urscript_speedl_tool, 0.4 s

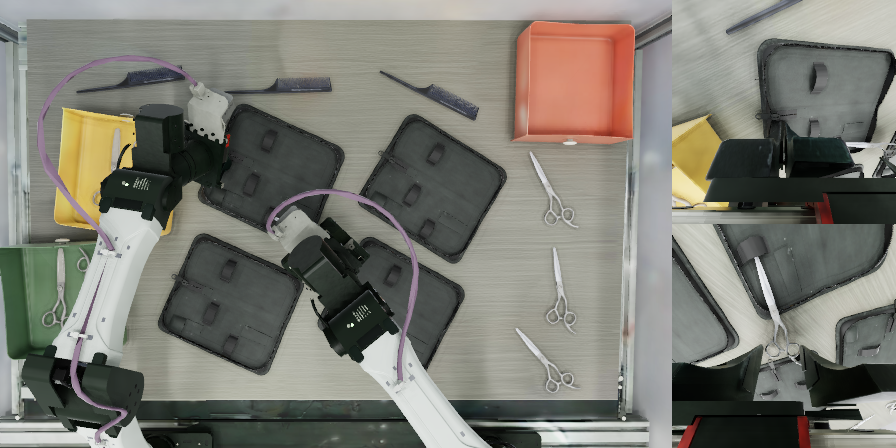R 4 803 -80, -25 90 37, 71 -8 69, 56. L -184 823 88, 37 85 37, 89 -21 -40, 0. Camera 844, 2 100 -3, 100 -2 0

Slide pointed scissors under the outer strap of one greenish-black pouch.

speedl(in_tool([0.049, -0.022, 0.047, 0.01, 0.14, -0.01]), a=5) # right
rq_move(117) # right
speedl(in_tool([0.000, 0.000, 0.000, 0.00, 0.00, 0.00]), a=5) # left
rq_move(255) # left
